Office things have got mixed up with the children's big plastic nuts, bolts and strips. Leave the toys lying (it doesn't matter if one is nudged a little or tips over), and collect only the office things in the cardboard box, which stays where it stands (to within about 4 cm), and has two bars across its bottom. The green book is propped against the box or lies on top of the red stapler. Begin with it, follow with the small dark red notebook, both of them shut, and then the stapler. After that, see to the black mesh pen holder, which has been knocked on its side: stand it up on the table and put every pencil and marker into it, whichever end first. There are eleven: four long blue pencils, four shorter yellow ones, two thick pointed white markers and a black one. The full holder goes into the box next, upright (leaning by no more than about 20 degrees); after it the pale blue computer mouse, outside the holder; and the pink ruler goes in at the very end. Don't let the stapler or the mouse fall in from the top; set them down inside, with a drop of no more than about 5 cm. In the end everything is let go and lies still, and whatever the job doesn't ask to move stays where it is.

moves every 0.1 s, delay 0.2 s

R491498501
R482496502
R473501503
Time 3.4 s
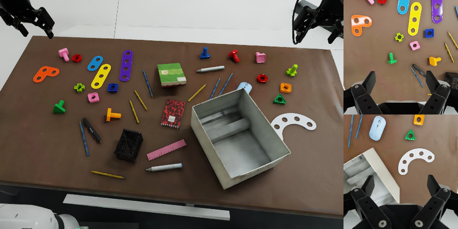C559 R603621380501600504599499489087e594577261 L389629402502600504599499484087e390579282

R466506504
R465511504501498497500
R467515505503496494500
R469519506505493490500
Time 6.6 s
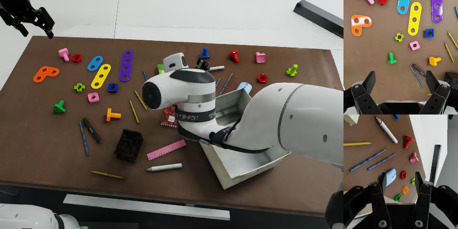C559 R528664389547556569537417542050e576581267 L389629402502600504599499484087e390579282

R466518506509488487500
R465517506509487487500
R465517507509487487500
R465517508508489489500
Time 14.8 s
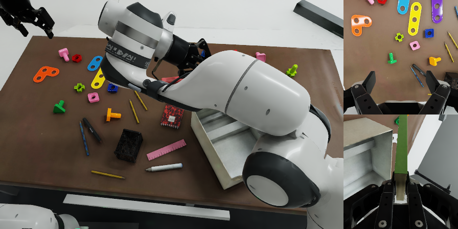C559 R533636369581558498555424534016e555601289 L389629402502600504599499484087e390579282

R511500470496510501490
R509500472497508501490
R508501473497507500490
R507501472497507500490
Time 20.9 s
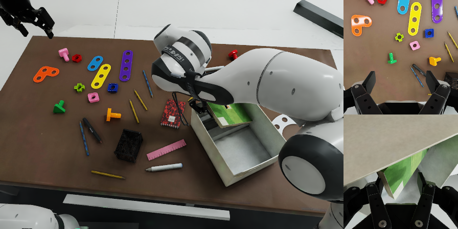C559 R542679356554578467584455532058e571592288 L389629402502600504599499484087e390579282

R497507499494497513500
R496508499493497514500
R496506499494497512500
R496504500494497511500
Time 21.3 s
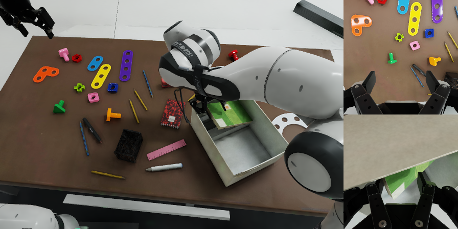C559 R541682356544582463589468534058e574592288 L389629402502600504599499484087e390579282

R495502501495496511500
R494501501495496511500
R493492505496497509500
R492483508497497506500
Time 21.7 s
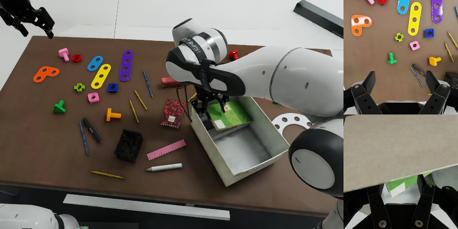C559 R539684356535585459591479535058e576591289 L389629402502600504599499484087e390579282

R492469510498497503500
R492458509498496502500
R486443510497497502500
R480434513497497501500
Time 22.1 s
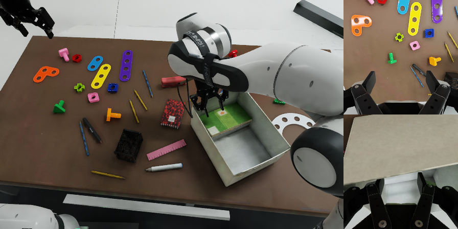C559 R538681358530586459592484535058e577591289 L389629402502600504599499484087e390579282

R472447515499500503500
R464466518500503505500
R460492520501506505500
R460509520501509505500
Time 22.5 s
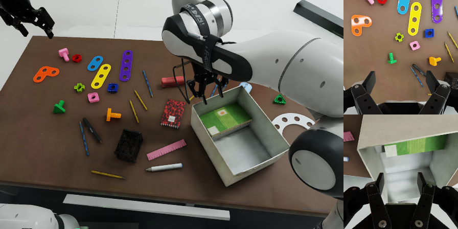C559 R534663360529588461593485534058e575592289 L389629402502600504599499484087e390579282

R458522520501511505500
R455529522503513506500
R454531522504513506500
R465524517503510505500
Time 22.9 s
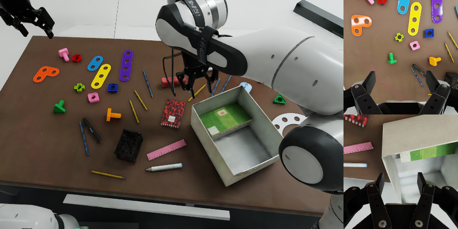C559 R523663365520591463596489525058e573595292 L389629402502600504599499484087e390579282

R468527515503510505530
R469531514504510505530
R467537514505512506530
R475533510504509504518
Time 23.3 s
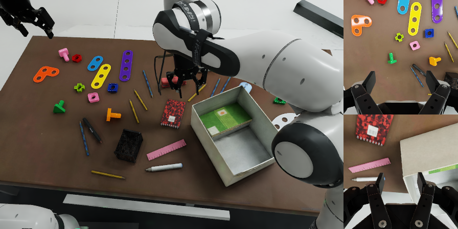C559 R513670369510593466599494513064e572598295 L389629402502600504599499484087e390579282

R479537507504509504505
R482541506504510505500
R482546506505512505500
R488537503503509504500
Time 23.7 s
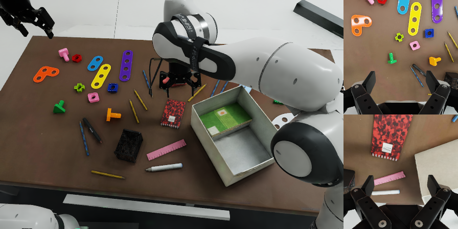C559 R505679373500596471600500501088e572598295 L389629402502600504599499484087e390579282

R493537500504509504500
R495534499504508504500
R497533499504508504500
R499529497504507503500
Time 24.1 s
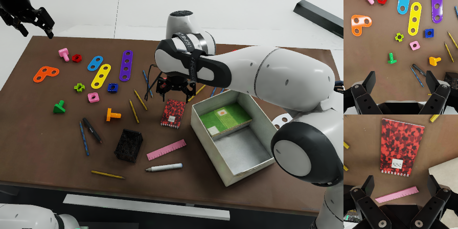C559 R501692376492597476599506490088e572598295 L389629402502600504599499484087e390579282

R500524497503506502500
R500518496503505502500
R500514496502503502500
R501511497502502501500
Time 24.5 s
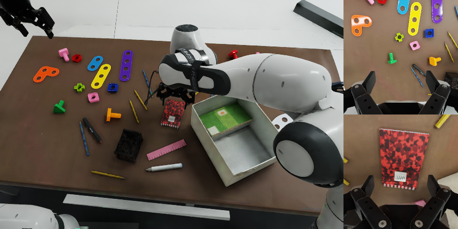C559 R499701376487597482598510482088e573597295 L389629402502600504599499484087e390579282

R501509497501502501500
R500509498501502501500
R500509498
R500509498501501501500
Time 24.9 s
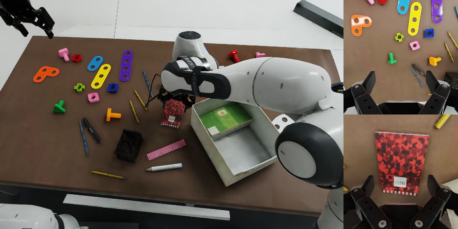C559 R500705376484597484597512478088e573596294 L389629402502600504599499484087e390579282

R499506498
R499504498
R499501498
R499499498
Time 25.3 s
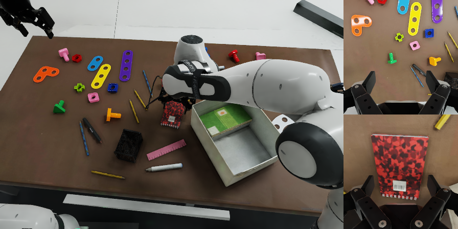C559 R500708376483597486596514476088e573596294 L389629402502600504599499484087e390579282

R499499498
R499499499
hold
hold
hold
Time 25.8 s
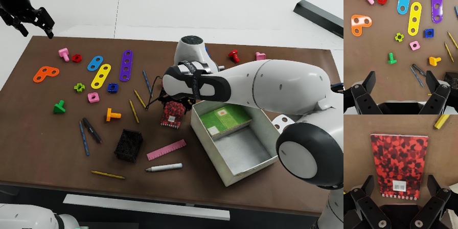C559 R500708376483597486596514475088e573596294 L389629402502600504599499484087e390579282

hold
hold
hold
hold
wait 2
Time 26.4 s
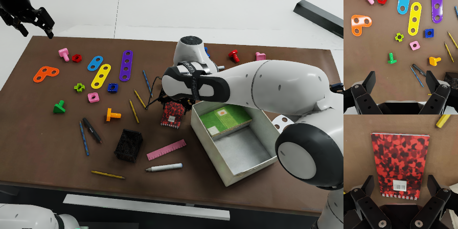C559 R499708375483598486596513476088e573596294 L389629402502600504599499484087e390579282

hold
hold
hold
R499504500
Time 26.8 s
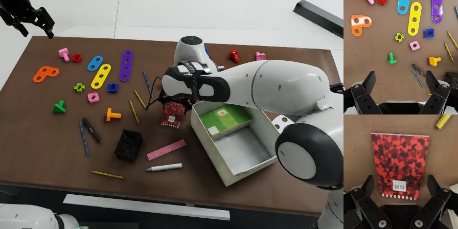C559 R500708375483597486596514477088e573596294 L389629402502600504599499484087e390579282

R498509500500498500500
R498513500
R498516500
R498518500
R497518502
R497517503
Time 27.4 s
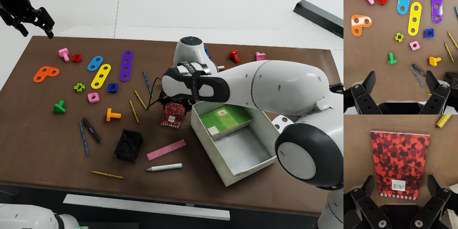C559 R500708375483597485597513478088e573596294 L389629402502600504599499484087e390579282

R496517504
R493515506
R490513507
R488512508
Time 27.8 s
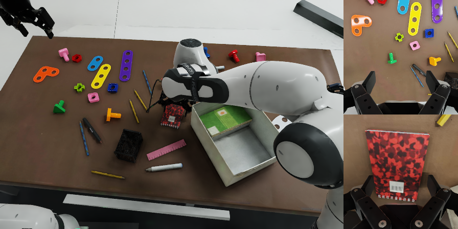C559 R500710374484597484597513478088e573597294 L389629402502600504599499484087e390579282

R486511509
R488512510501501497500
R491514510500501493500
R495515509499501489500
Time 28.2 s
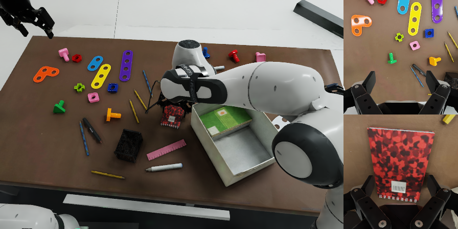C559 R498711373484597484597513479088e572597295 L389629402502600504599499484087e390579282

R498516509499502486500
R498515511500502488500
R498514512501502491500
R500513512502502494500
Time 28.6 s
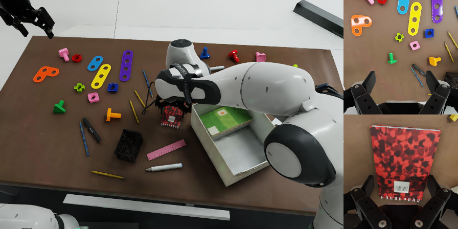C559 R497712373490598481598506480088e569600296 L389629402502600504599499484087e390579282

R501511512502502495500
R502510511502502496500
R502510510502502496500
R500509508502501497500
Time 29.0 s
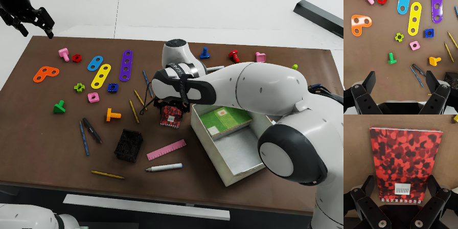C559 R497713373493598481598502479088e567602297 L389629402502600504599499484087e390579282

R499507505
R500500500500500500500
R500500500
hold
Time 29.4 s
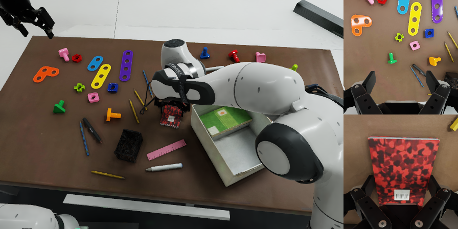C559 R497714375496598482598500478088e566603298 L389629402502600504599499484087e390579282

hold
R501500500500500500460
R501500500500500500460
R501500500500500500460
R502501497500500500460
